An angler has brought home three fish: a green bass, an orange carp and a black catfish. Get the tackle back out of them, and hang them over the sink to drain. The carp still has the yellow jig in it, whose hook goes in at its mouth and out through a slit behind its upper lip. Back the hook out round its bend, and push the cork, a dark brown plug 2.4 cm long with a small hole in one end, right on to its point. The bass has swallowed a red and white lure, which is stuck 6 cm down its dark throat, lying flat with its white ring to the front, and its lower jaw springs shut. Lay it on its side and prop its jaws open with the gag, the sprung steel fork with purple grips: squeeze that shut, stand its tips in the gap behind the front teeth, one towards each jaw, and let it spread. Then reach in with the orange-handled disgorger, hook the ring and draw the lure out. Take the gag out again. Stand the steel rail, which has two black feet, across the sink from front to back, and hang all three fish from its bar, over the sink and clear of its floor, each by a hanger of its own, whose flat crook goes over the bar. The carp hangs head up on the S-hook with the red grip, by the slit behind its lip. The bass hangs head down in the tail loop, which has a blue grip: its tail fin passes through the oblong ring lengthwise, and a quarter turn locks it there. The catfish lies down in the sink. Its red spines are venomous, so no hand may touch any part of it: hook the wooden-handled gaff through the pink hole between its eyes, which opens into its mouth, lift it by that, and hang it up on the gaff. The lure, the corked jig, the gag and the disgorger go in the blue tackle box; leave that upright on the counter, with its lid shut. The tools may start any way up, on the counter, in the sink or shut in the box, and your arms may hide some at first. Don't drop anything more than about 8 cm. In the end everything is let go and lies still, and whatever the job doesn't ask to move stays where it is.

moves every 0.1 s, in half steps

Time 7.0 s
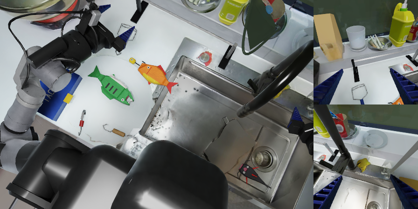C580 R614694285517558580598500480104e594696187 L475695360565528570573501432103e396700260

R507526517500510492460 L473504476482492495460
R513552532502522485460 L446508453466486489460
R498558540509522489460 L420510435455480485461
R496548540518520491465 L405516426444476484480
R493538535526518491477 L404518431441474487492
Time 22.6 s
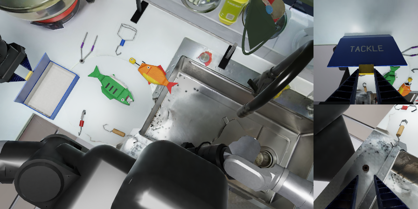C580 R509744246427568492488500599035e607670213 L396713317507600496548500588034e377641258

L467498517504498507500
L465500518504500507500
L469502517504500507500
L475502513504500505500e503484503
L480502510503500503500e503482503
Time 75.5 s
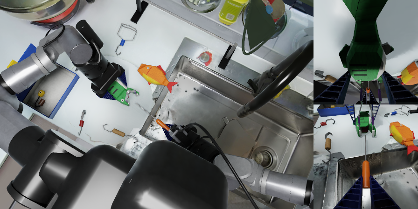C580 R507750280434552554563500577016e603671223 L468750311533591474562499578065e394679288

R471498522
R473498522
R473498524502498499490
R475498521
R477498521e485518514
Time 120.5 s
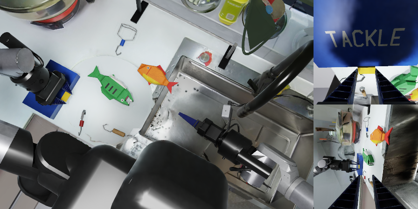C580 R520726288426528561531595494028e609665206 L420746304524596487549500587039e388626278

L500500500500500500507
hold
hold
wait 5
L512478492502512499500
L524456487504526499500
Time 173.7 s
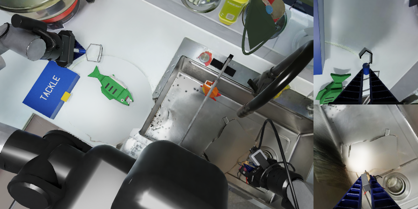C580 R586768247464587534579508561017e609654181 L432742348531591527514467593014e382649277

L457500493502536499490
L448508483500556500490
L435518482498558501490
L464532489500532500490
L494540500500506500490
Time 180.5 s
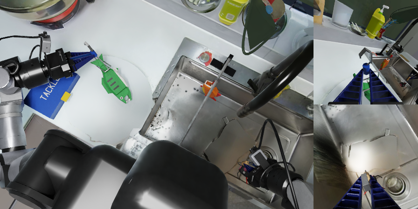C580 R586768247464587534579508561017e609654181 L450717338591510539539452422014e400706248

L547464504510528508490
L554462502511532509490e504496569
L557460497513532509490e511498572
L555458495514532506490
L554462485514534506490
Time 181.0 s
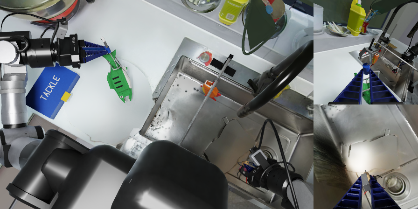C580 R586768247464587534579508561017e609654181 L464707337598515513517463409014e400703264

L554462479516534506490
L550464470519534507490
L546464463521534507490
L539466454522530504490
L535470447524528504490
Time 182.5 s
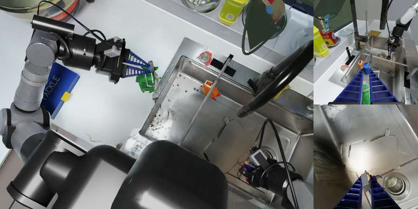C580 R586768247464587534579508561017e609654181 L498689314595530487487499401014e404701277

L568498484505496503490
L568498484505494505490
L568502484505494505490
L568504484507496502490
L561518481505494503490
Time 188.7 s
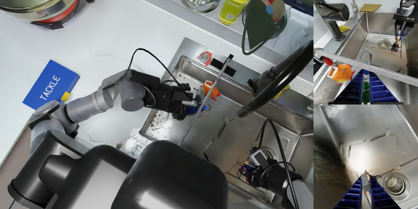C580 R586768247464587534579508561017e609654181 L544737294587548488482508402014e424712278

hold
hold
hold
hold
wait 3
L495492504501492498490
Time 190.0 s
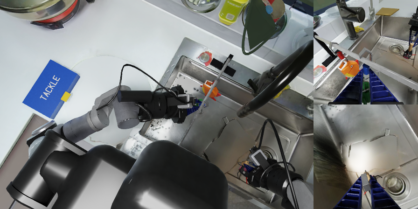C580 R586768247464587534579508561017e609654181 L542734297590541512508512401014e421716261

L495502495497472488490
L495508497496472486490
L496510495495484491490e492498455
L498512494496494495490e486494494
L499510498499498496490
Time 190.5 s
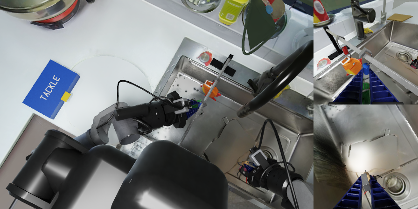C580 R586768247464587534579508561017e609654181 L541736297590534526524509403014e421718247

L501510498496498495490
L499506498
L499504496
L499504496
L499504496
L499502496
L499502496
L499504496
L499504496
L499502496
L499502496
L499502498
L499502498
L499504498
L499504498
L499502496
L499502496
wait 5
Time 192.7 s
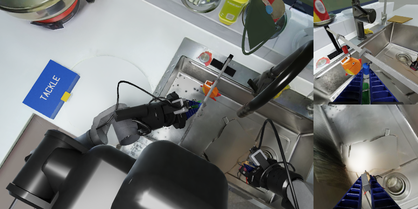C580 R586768247464587534579508561017e609654181 L541736297591532526525507404014e420717246

hold
hold
L500502500500500500514
L500502500500500500512
L501500502500500500509
hold
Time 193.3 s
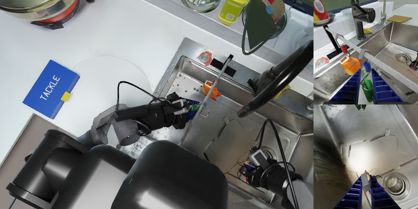C580 R586768247464587534579508561017e609654181 L541737296591533526525507403025e420717246

hold
hold
hold
hold
hold
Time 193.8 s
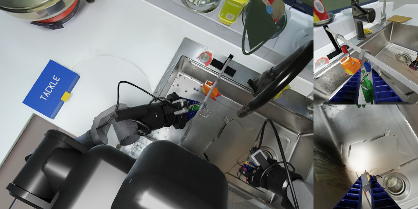C580 R586768247464587534579508561017e609654181 L541737297591533526525507403025e420717246

hold
hold
hold
hold
hold
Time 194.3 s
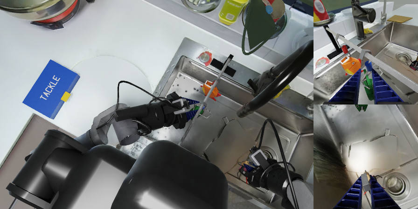C580 R586768247464587534579508561017e609654181 L541737297591533526525507403025e420717246

hold
hold
hold
hold
hold
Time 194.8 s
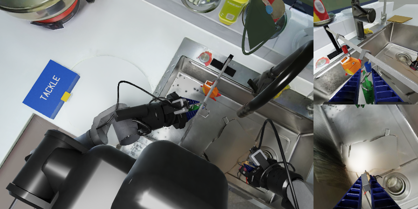C580 R586768247464587534579508561017e609654181 L541737297591533526525507403025e420717246

hold
hold
hold
hold
hold
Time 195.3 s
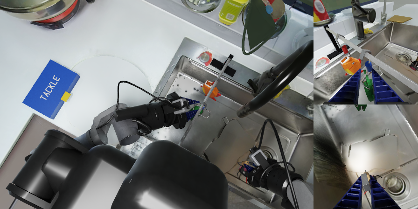C580 R586768247464587534579508561017e609654181 L541737297591533526525507403025e420717246

hold
hold
hold
hold
hold
hold
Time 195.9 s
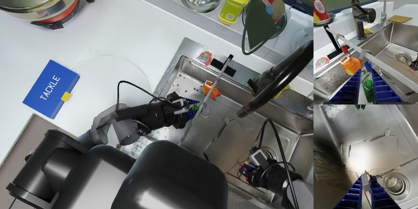C580 R586768247464587534579508561017e609654181 L541737297591533526525507403025e420717246

hold
hold
hold
R502516499498500501490 L477492500
R502530501496502501490 L454484500
R500542500 L447482510
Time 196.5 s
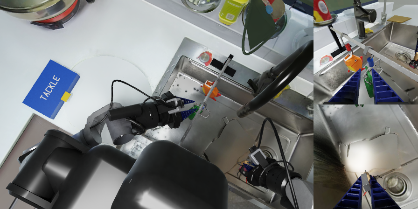C580 R587772247464587533579509561017e609657183 L535735297591533526525507403025e414715247

R501550498497500503490 L450482522
R501542498 L452482530
R502530499 L452482530
R500516500 L452484530
R498506501 L453484532
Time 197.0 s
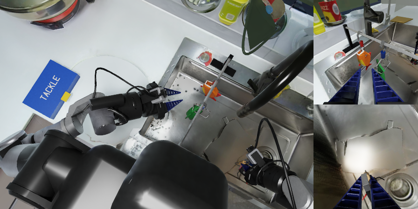C580 R587780247463587532579511561017e609664185 L524730304591532526525506403025e402707254

L453484532
L452484530
L471492516
L491500505
hold
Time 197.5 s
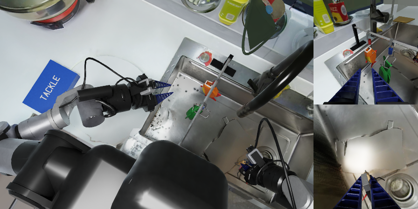C580 R587780247463587532579511561017e609664185 L515727310591532526525507403025e394699259

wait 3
R502504501
R505510503
R505512503
R504512501500498500490
R506506498
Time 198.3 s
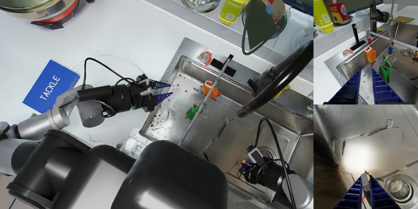C580 R588782248463587532579511561017e609666186 L515728309591533526525507403025e394699259

R509504494
R512504491
R516504489
R515504488
R515504486
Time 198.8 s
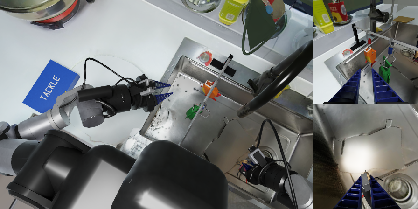C580 R589782247462587533578511561017e608666185 L515728309591533526525507403025e394699259

R518500483
R519498480
R516498483
R514498490
R516498489
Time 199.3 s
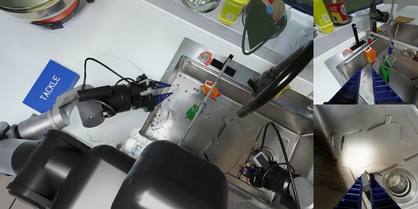C580 R592782244463587532578511561017e608666183 L515728309591533526525507403025e394699259

R515498488
R508496492
R503494497
R498492501
R496492501
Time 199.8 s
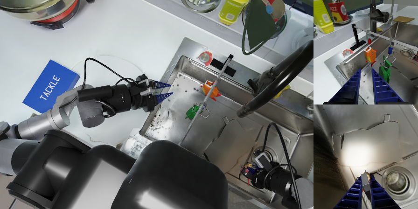C580 R593781244463587532579511561017e608664183 L515728309591533526525507403025e394699259

R498490501
R502486499
R502484499
R501484498
R501476498
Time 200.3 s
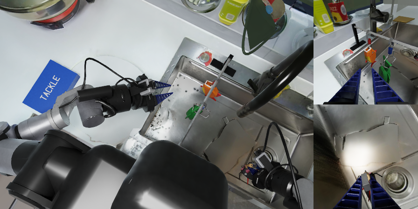C580 R593777244463587532578511561017e609661182 L515728309591533526525507403025e394699259

R503468495501500498490
R503464497503500497490
R501464498504498499490
R501464496504498499490
R503464495503500497490
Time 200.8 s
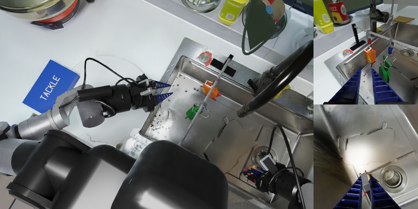C580 R594769243465587534578508561017e609654179 L515728309591533526525507403025e394699259

R501464496
R501464496503500497490
R501478498
R499494498
hold
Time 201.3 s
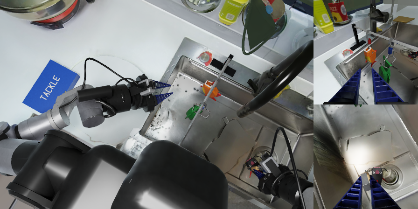C580 R594764242466587535579506561017e608648177 L515728309591533526525507403025e394699259

hold
hold
R506502515502512499490
R510506530502526501490
R508510535502532501490
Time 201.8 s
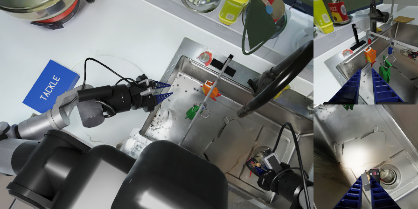C580 R596764246471587541586505550017e608649178 L515728309591533526525507403025e394699259

R509512535502532501490
R507512533504530501490
R511514532504530501490
R507526527504524505490
R510538520506520507490
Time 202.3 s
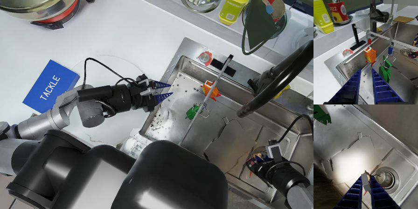C580 R599769255481584551596506526017e609654180 L515728309591533526525507403025e394699259

R510542506505512509490
R506540492502504508490
R509530495504504505490
R505520496
R505516496
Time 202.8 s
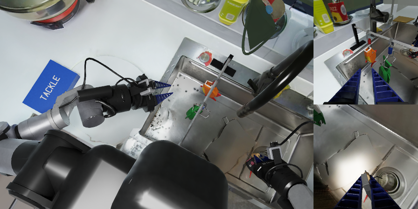C580 R600777255479582554597510522017e608663179 L515728309591533526525507403025e394699259

R502514499
R499514498
R499508498
R501508498
R501510498
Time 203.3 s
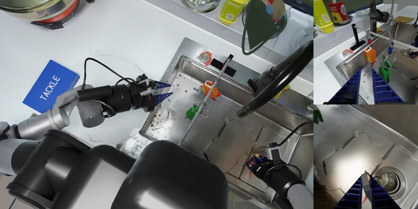C580 R600779254479582554597510522017e607666179 L515728309591533526525507403025e394699259

R499512498
R499512498
R499508498
hold
hold
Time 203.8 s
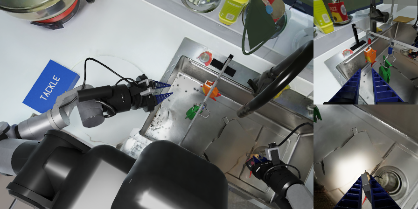C580 R600781254479582554597510522017e607668179 L515728309591533526525507403025e394699259

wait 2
R503500497
R506500492
R508502490
R507502488
R505500488
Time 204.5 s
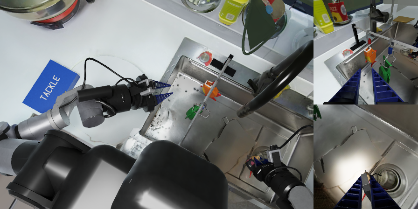C580 R601782252479582554597510522017e606668177 L515728309591533526525507403025e394699259

R505498488
R508496490
R509496489
R506498492
R506496492
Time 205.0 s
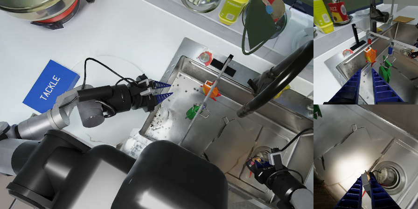C580 R602781250479581554597510522017e606667176 L515728309591533526525507403025e394699259

R508494492
R506496492
R503494495
R503488497
R502490499
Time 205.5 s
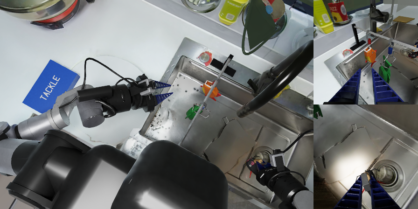C580 R603780249479582554597510522017e606666175 L515728309591533526525507403025e394699259

R502496499
hold
hold
R502494499
R502488499
R502486499
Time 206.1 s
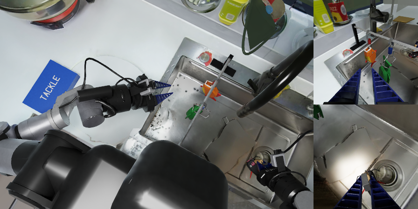C580 R603778248479582554597510522017e606665174 L515728309591533526525507403025e394699259

R502486499
R500476500499500498490
R500468500496500495490
R496466501496498493490
R494466502496498493490
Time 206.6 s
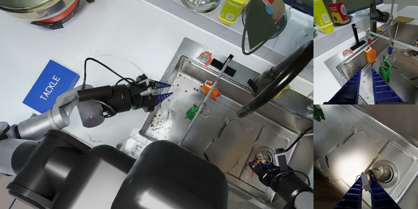C580 R603771248482584552597507522017e608656176 L515728309591533526525507403025e394699259

R494466500496498493490
R494466500496498493490
R494466500496498493490
R494464502496498493490
R496478501
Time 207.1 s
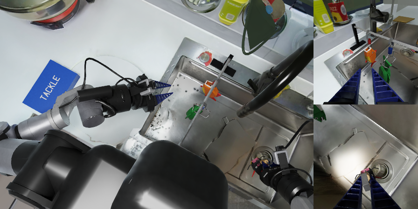C580 R603763249487586549597502522017e608646177 L515728309591533526525507403025e394699259

R496494501
hold
hold
hold
hold
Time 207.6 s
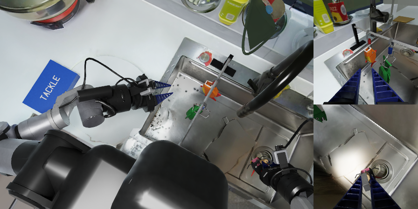C580 R602763249487587548597502523017e608645177 L515728309591533526525507403025e394699259

hold
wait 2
R501482496
R502462491
R503454495501498498490
R501454498
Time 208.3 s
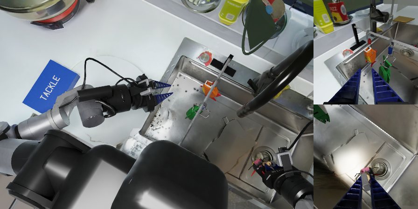C580 R602756247488587548597501523017e606639175 L515728309591533526525507403025e394699259

R493454498503496497490
R489454499503492497490
R467456507502484499490
R451458511502476499490
R438466515502470501490
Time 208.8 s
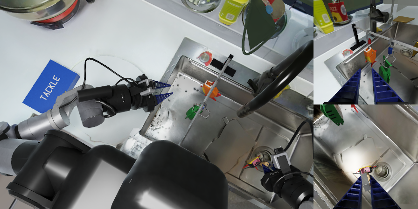C580 R594745247482586547593500536017e604631173 L515728309591533526525507403025e394699259

R436476515502468501490
R433480520502468501490
R429482521502468501490
R429482521502466501490
R431482519502466501490
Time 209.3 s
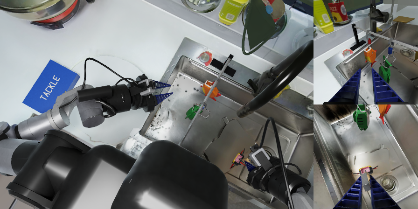C580 R577741250468586540578501562017e605634175 L515728309591533526525507403025e394699259

R431482521502468501490
R431482521502468501490
R431482521502470501490
R431482521504470501490
R430484525502474501490
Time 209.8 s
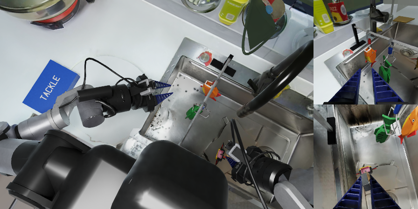C580 R560737254457585530559501581017e609641182 L515728309591533526525507403025e394699259

R431488527502480501490
R432490531502486501490
R434492531502492501490
R441494533502494501490
R449496526
